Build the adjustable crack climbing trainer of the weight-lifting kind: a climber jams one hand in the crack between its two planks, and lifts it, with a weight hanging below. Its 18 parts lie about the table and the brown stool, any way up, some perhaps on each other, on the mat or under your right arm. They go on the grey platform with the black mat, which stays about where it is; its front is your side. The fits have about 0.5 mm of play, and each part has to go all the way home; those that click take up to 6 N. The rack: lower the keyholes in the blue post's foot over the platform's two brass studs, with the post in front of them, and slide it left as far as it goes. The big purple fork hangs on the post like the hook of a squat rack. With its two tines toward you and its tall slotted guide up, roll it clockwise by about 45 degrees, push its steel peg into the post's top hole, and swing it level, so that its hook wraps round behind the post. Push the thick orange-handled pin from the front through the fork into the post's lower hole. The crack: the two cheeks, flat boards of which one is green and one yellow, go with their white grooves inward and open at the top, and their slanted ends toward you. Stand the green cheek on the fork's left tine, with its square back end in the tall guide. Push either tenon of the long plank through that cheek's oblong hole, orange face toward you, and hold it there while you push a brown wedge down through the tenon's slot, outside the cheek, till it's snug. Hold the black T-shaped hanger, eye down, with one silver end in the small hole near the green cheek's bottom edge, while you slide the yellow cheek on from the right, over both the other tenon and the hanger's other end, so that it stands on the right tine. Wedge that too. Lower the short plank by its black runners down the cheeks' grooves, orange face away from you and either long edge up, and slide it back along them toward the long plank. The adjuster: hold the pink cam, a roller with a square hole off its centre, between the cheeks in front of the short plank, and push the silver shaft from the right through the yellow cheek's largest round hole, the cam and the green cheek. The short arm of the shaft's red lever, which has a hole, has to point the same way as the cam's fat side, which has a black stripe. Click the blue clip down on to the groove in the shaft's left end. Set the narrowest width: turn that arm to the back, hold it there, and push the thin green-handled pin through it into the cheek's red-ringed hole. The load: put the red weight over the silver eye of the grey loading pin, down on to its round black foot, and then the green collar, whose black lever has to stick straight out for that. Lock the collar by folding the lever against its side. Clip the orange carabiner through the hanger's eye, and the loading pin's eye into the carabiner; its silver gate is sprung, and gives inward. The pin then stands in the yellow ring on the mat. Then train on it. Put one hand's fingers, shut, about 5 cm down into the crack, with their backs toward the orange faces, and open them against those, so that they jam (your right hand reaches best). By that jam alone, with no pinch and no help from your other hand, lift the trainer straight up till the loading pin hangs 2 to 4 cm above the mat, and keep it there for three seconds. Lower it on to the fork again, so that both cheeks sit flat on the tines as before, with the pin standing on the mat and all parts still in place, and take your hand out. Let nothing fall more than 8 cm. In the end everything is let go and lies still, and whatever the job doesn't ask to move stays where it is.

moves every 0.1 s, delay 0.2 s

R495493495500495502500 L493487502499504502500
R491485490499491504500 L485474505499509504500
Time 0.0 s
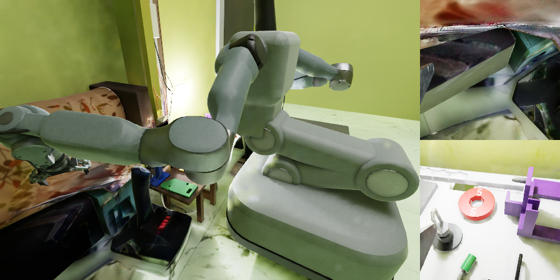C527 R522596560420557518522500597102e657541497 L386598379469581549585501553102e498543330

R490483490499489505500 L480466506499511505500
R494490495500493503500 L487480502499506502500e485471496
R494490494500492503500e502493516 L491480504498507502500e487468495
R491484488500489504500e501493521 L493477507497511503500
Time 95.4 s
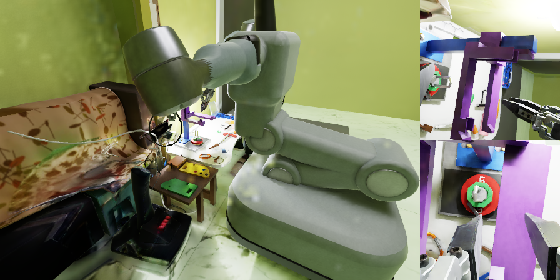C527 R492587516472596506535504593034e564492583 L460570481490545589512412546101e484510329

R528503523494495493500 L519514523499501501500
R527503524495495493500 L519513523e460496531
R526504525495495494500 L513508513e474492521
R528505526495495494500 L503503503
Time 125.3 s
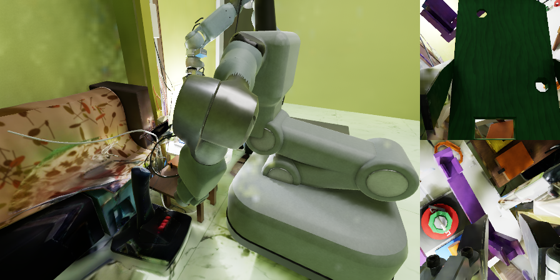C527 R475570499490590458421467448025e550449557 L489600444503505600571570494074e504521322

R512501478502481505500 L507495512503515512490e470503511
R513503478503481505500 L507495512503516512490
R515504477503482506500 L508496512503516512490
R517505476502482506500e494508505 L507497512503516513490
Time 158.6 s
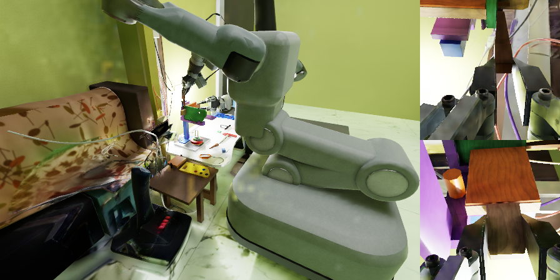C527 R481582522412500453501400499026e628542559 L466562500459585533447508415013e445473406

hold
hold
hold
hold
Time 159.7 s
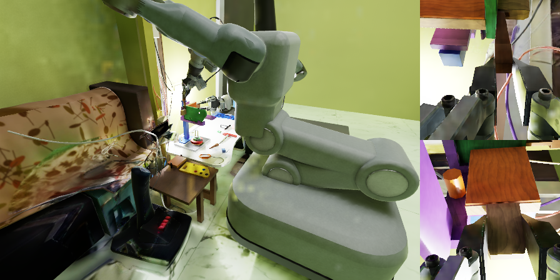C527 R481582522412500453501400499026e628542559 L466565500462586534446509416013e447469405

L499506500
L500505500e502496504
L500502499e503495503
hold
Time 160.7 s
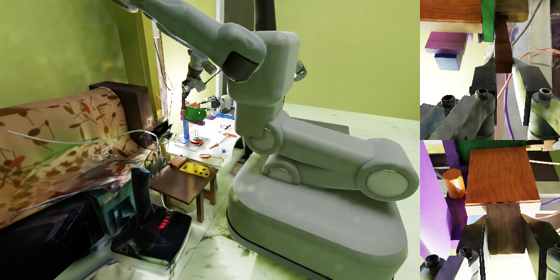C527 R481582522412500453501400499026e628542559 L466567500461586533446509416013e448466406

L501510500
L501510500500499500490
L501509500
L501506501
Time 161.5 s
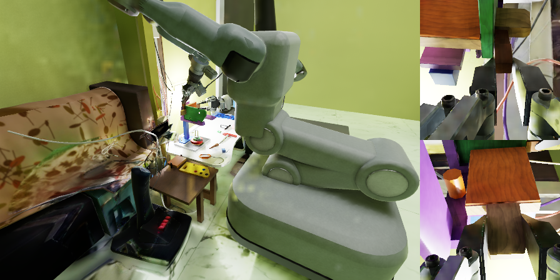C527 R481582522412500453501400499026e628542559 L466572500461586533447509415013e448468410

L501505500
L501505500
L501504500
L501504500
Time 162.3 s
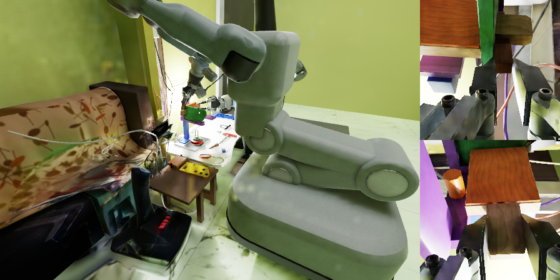C527 R481582522412500453501400499026e628542559 L466574500461586533447509416013e447469411

L501504500
L501504500
L501504500
L501504500
L501504500
L501504500
L501504500
L501504500
L501504500
L501504500
L501504500
R500500500500499501514 L500502500500500500515
R500500500500499501514 L500500500500500500515
R505500502500500500512 L502495498500500500513
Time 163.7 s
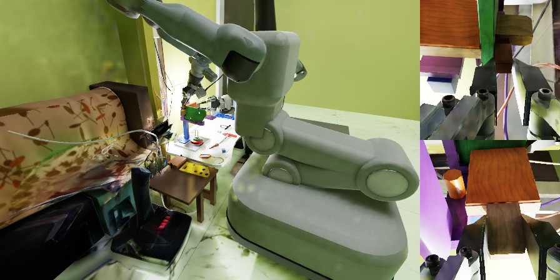C527 R481582522412500452501400499026e628542559 L466574500460585534447509416013e447469411

R509500508 L504490496
R507501508 L504491497
R505501508 L503493498
R506500508 L503494498
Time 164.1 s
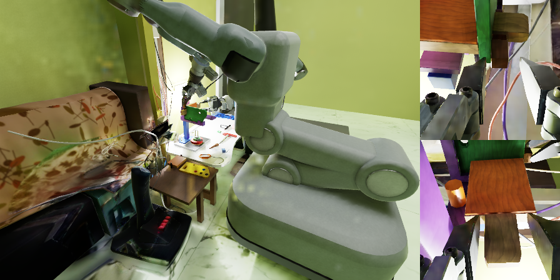C527 R483582521413499451501400499038e629540560 L467572500460586534447509415026e448468410

R506500508 L503494498
R505501507 L503494498
R504501507 L502494498
R504500507 L502494498e505491498
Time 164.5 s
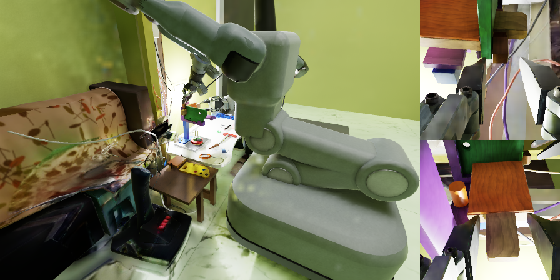C527 R486583521413499451501400499038e630537561 L468570499461586534447509415026e448467409

R504500507 L502495498e505491498
R501500507 L501497499
R499500507
R498500507
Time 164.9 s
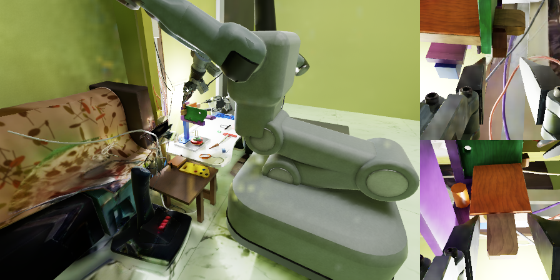C527 R488583521413499451501400499038e630534561 L469568498460585534447509415026e449465408

R498500507
R498500507
R498500507
R498500507
R499500505
R499500503
hold
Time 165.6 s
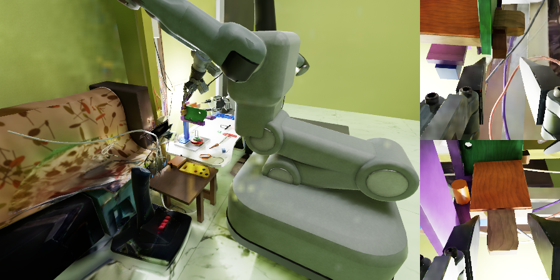C527 R488583523413499451501400499038e630534561 L469568498460585534447509416026e450464408

hold
L504506487497499497540
L508513473495498494540
L509516467494498493540
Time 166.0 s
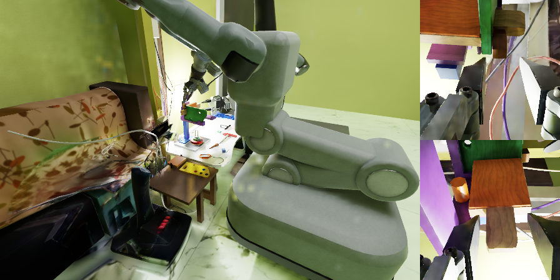C527 R488583523413499452502400499038e630534561 L469568497461586533447509415031e449465407

L506511479496499495535
L506513481497499496523
L508520476496498495512
L510525470495498493500
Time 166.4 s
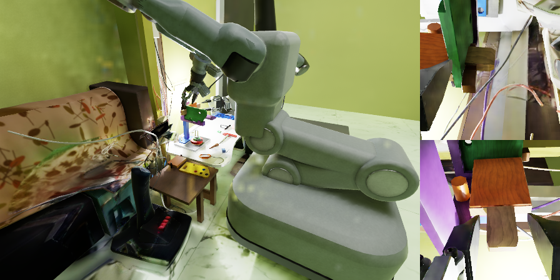C527 R488583523412499452501400499038e630534561 L472573487467590527450507414083e448467401

L506515481497499495500
L506516482497499496500
L508522478496499495500
L509527472495498493500
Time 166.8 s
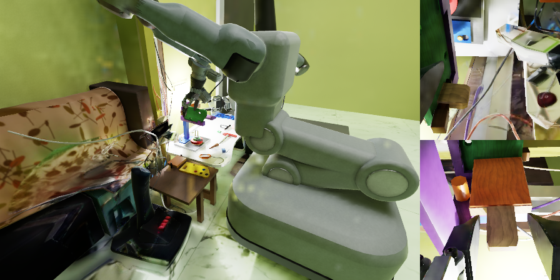C527 R488583523412499452501400499038e630534561 L475580479473594521452506412089e447471397

L506517483497499496500
L505517483497499496500
L507523479496499495500
L509528473495498494500
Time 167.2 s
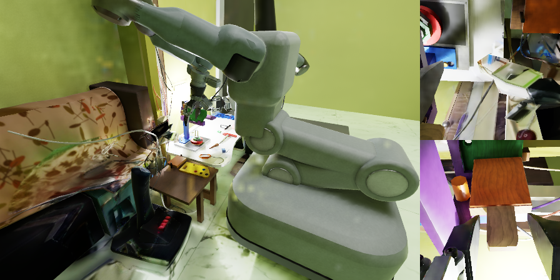C527 R488583523412499452501400499038e630534561 L477588470478596516454505411089e445475394

L507518483497499496500
L506518483497499496500e496518490
L506523480496499495500e495522488
L510530473495498494500
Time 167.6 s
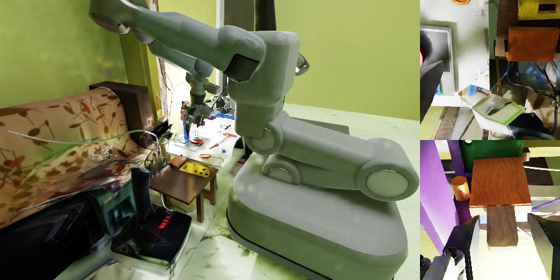C527 R488583523412499452501400499038e630534561 L480596463484598511456503410089e444480391

L505519484497498496500
L505519485497498496500
L505525483497499496500
L507529478496498495500
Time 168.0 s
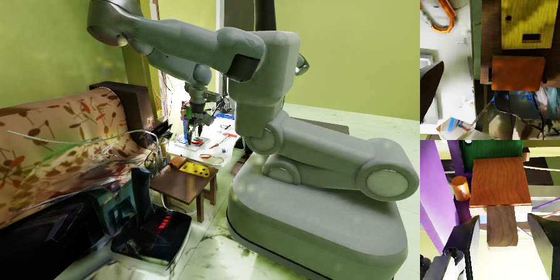C527 R488583523412499452501400499038e630534561 L482605455490599506457501410089e442487387

L505520484497498496500e498516492
L503516488498499497500e499515492
L503516490498499498500
L503516490498499498500
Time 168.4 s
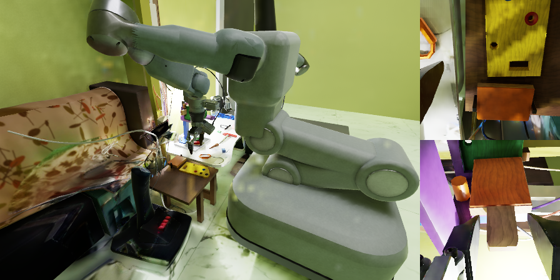C527 R488583523412499452501400499038e630534561 L484613449495600502459500409089e442492385

L502513492
L502511493499499498500
L502509494
L501508495499499499500
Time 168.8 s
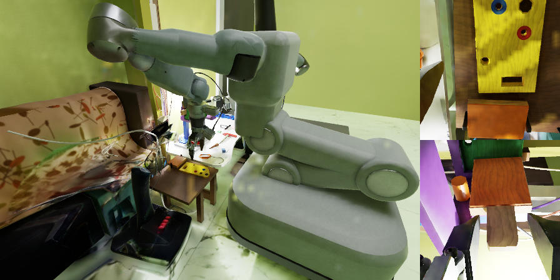C527 R488583523412499452501400499038e630534561 L486618446497600501459499409089e441495385

L501507495
L500507496499500499500
L501508496
L500506497e500507496
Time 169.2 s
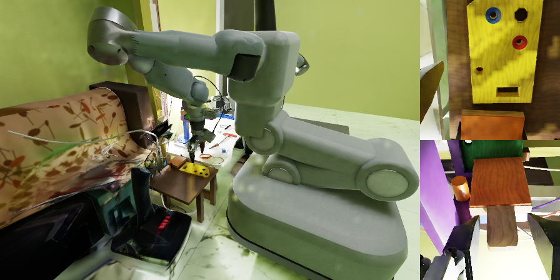C527 R488583523412499452501400499038e630534561 L486621444498600499460499408089e441497384

L500503498e500505496
hold
hold
hold
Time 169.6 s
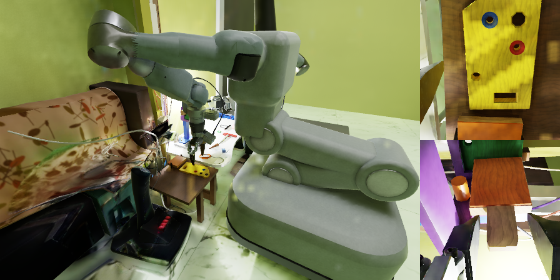C527 R488583523412499452501400499038e630534561 L486623443499600499460499409089e441498384

R501498498496501494486 L499516499
R502496496491502487486 L498531499
R503495493494500491490 L500526497
R503495491494499490500 L500519498
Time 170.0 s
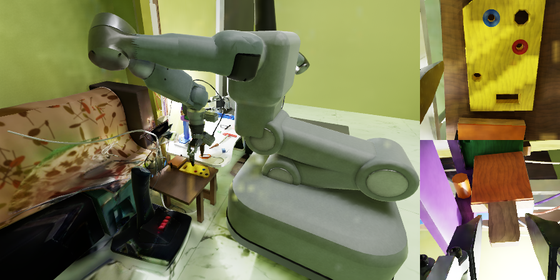C527 R488583524411503454495400504031e630530563 L486626444499600500459499409089e441500384

R503496494491501485500 L500518500e499515501
R503493490490500484500 L500515499e500514500
R504495486489499484500e514495490 L500510499
R504492490489500485500 L499505500500499499460
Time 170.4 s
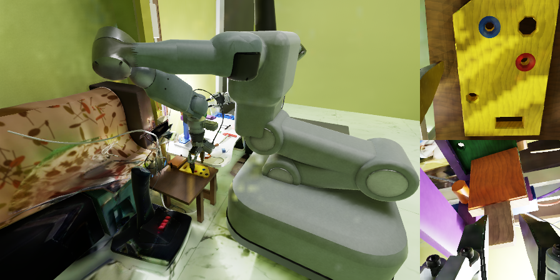C527 R488581523412514455477404516025e626516569 L486634443499600499459499409089e439506387

R502489493490501486500 L500502500500500499460
R502489493490501485500 L500497500500500500460
R502490492490501485500 L500492500500500500460
R502491493490501486500 L500482500500500500460
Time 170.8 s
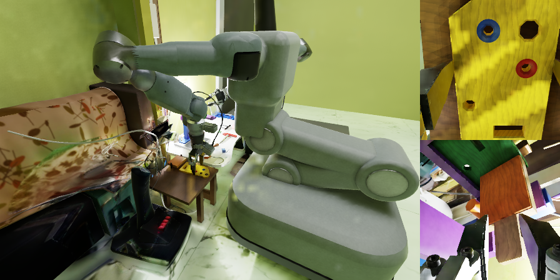C527 R490579520416528453455416531025e632516565 L486636443500600499460499408074e439508387

R502492493490501485500 L500475501500500500460
R502493494492500487500 L501468505501505501490
R501493494493500489500 L501465508501511502490
R501495495494500490500 L501463509500513502490
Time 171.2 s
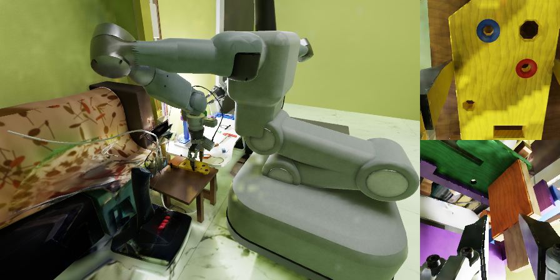C527 R491577518423538450439434544025e633516563 L486629443500600498459498409074e440503385

R501494495493500490500 L500463510500514502490e503483498
R501494495493500489500 L499463512501515503490e503484497
R500495496494500490500 L501469510501512502490
R500495496493501489500 L501469511500514502490
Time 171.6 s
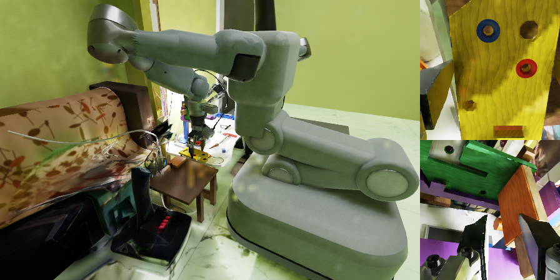C527 R492575516429545446430451551025e631515565 L486614446497600498443496418074e441495385

R502495496491501486500 L500466511500518503490
R501496498495500491500 L498477509501512503490
R500496499495501491500 L499481509501512503490
R502495495491501486500 L501479510499517503490
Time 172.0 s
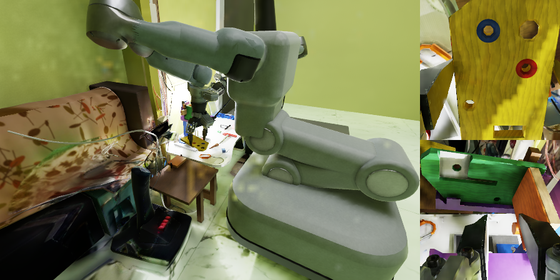C527 R493573514436550441424470557025e627513568 L486602450493600499428494431074e443487386

R501494495491501484500 L500476513500519504490
R501494497491501484500 L499477512500519504490
R501494497490501484500 L500478511500520503490
R500495497490501485500 L500479511500519503490
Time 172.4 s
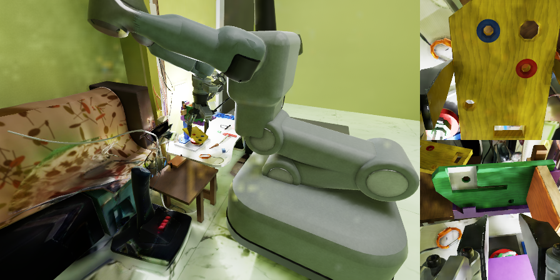C527 R494571512446554435421494561025e622510572 L486594454489599500414491450074e444480389

R501495497491501485500 L501480511500519503490
R502495497491501484500 L502480511500519503490
R501494497490502484500 L501481511500519504490e508482503
R501495497490502484500 L501481511500520504490e508483502
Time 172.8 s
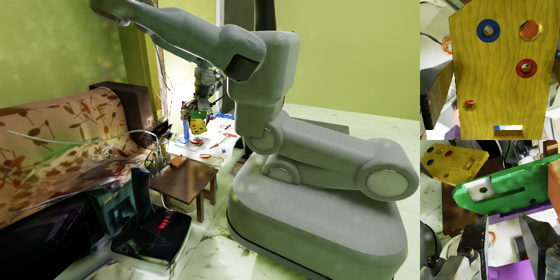C527 R495569510458555428424522561025e613505577 L486586458486599503404487476074e446474391

R501496497490501484500 L501481510500520503490
R502496496490501484500 L501482510500519503490
R502497497491502483500 L501482510501518503490
R502497496490501483500 L493480506499519506490e577413507
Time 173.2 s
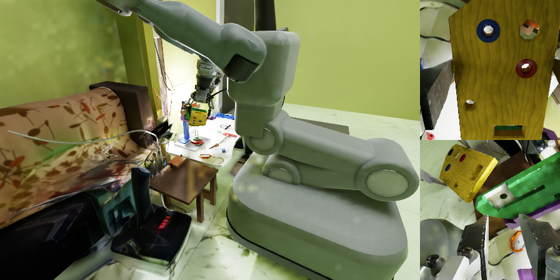C527 R496565508468551420434548557025e605501580 L488579462484598507401484504074e451466392

R502496496490501484500 L493480505499518506490e566440502
R502497497490502483500 L495481507499517506490
R502497496490502483500e475481503 L498482509500518504490
R502497496490501483500e472477502 L500483510500519503490e526486491
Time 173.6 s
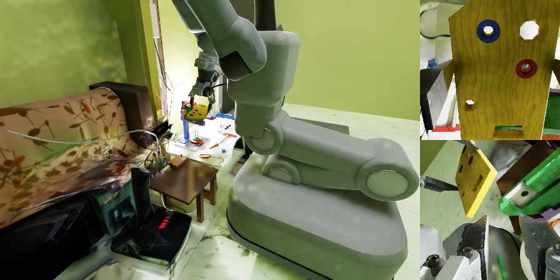C527 R497563506478545413450571549025e597497582 L488571466482598512408479532074e474439393

R503497498491501484500 L499483510500518504490e520490490
R502497497490502484500 L498483511500518504490
R502497496490502483500e463470496 L500484512500518503490
R503498497491501483500e457465493 L501485512500518502490e514495493
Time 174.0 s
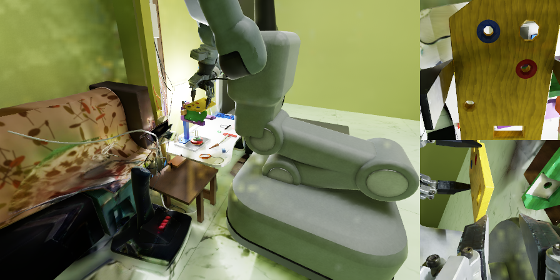C527 R497560504486535407470588537025e587490583 L488565469480597517422474556074e484434390

R502501500495500490500 L502487512500518502490e522489497
R502504501500500497500 L497487512500517504490
R501502500e487485494 L498493513500518504490
Re482480492 L498497515499519503490e512492509
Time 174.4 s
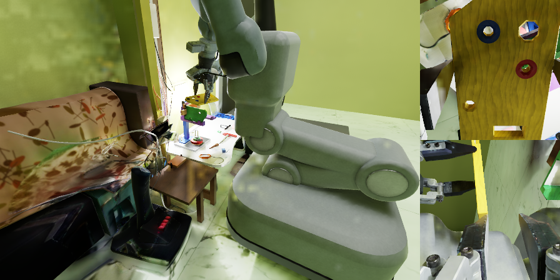C527 R498558503490527404486595528025e575481581 L489559474482596521441472576074e487432387

R502502500 L499504515499518502490e509492516
R502502500 L495506514500514503490
Re483486493 L498507509499510502490
Re478481490 L499506507499508501490
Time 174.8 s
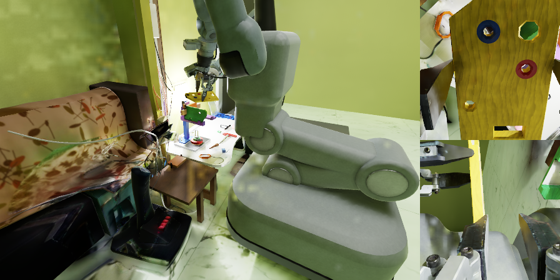C527 R498558503489527404486595528025e571476579 L488559480484595526464470588074e490431390

R501502500 L499506507500507501490e489504507
R501502500 L499506505500506500490e488505506
Re487491494 L500505505500505500490
Re484488492 L499504505500504500490
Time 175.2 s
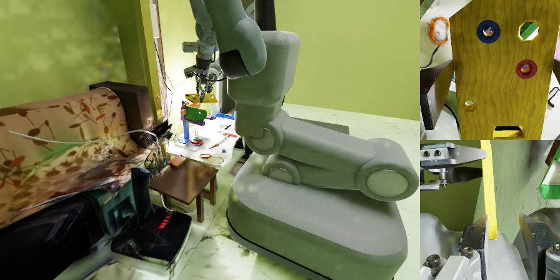C527 R498558503490527404486595528025e566471576 L487561484485595527476470592074e487431394

R501502500 L499504504499504501490
L499504504499504501490
L500503503500503500490e489506503
Re492495496 L500502502e489506499
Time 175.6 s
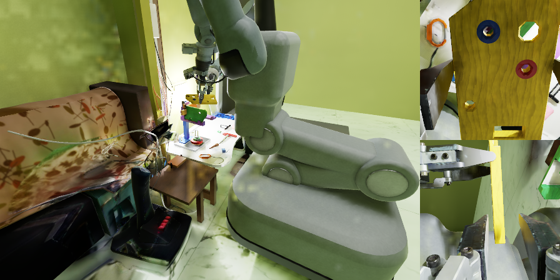C527 R498558503490527404486595528025e562468574 L487563485486595528482470594074e485432396

Re492495496
hold
hold
hold
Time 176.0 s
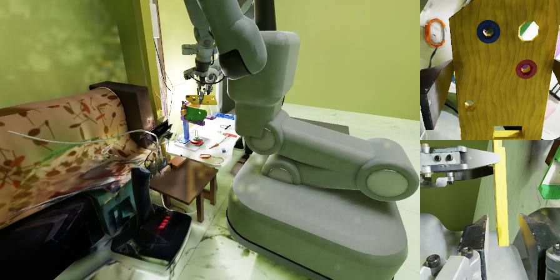C527 R498559503490527404486595528025e561467573 L487563486487595528484470594074e483433397

hold
R500503489499500499500
R500506481
R502506478498498499500
R501504482
R501503489
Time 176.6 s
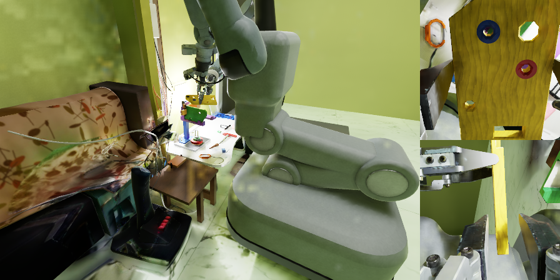C527 R498560498490526404487595528025e559467573 L487563486486595528484470594074e483433397

R501502491e491497496
R500502491e490496495
R502503491
R501503492
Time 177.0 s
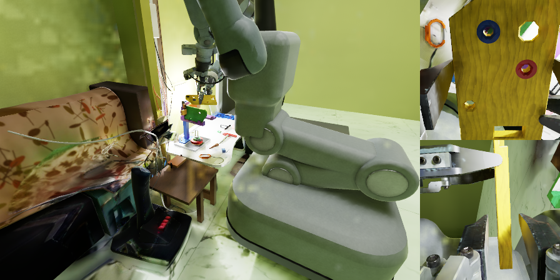C527 R497561494490525404487596526025e555468573 L487563486486595528484470594074e482433397

R501502493
R501501495
R501501495
R500502493
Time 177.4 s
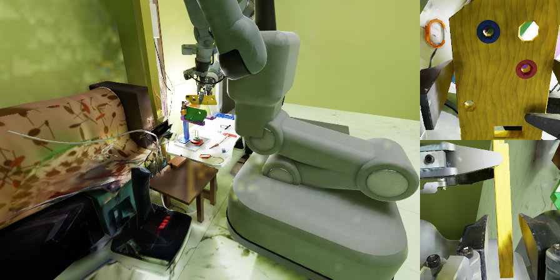C527 R497562492491525404487596527025e553468572 L487563486486595528484470594074e482433397

R500501493
R501501496500500500475
R501500498500500500475e496498497
R501500499500500500485e496498497
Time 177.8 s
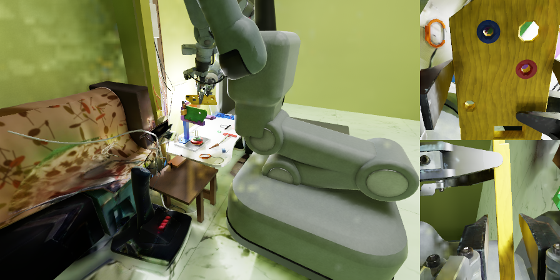C527 R497562490491526404487596527020e553468572 L487563486486595528484470594074e482433397

R501500499500500500491
R501500499500500500491
R501500499500500499491
hold
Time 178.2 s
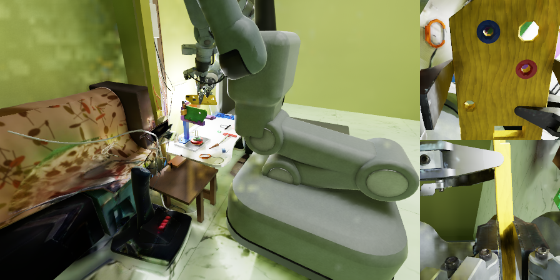C527 R497562490490525404487595527010e552467571 L487563486486595528484470594074e482433397

hold
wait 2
L500500500500500500514
L500500500500500500514
L500500500500500500513
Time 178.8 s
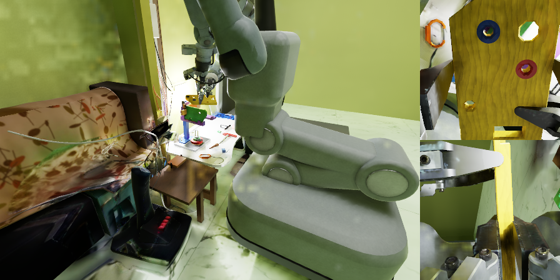C527 R497562490490526404487596527010e552467571 L487563486486595528484470594074e482433397

L500500500500500500505
hold
hold
hold
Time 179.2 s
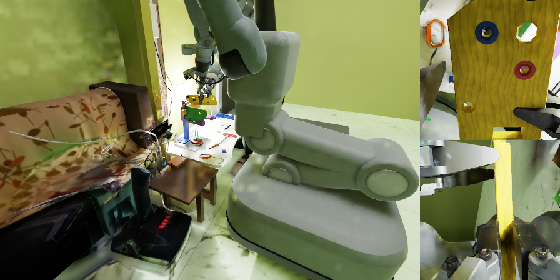C527 R497562489490526404488596527010e552467571 L487563486486595528484470594087e483433396

L501494498
L502488496
L502482496
L503480495
L502486498
L500494500
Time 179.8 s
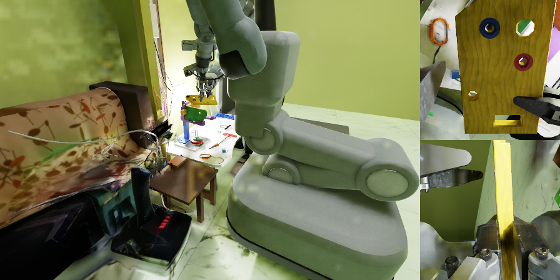C527 R497562489490526404488596527010e552467571 L488559484487595527484471594087e485433392

hold
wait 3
R507506513502494504491 L507500504502497495500
R514512525505489508491 L514499508504493489500
R507511523504492507491 L512499508504493490500
